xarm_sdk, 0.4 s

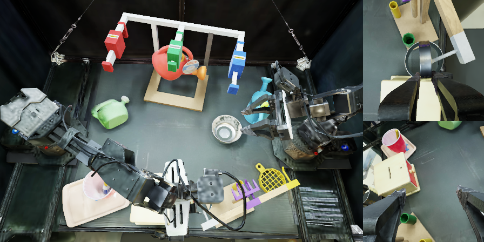R -49 -174 318, 4 86 -51, 91 -24 -33, 62. L -243 -39 258, 2 -50 -87, -100 -7 2, 13. Camera -317 -1 840, 45 -1 -89, 2 -100 2
right.set_servo_cartesian([-48.6, -174.3, 318.2, -147.1, -52.2, 48.1])
right.set_gripper_position(850)
left.set_servo_cartesian([-243.4, -38.8, 258.4, 178.4, -30.0, -85.0])
left.set_gripper_position(173)

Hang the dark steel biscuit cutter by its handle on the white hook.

right.set_servo_cartesian([-48.6, -174.4, 318.1, -147.2, -52.2, 48.1])
left.set_servo_cartesian([-262.8, -44.6, 239.2, 179.2, -28.7, -85.8])
left.set_gripper_position(84)
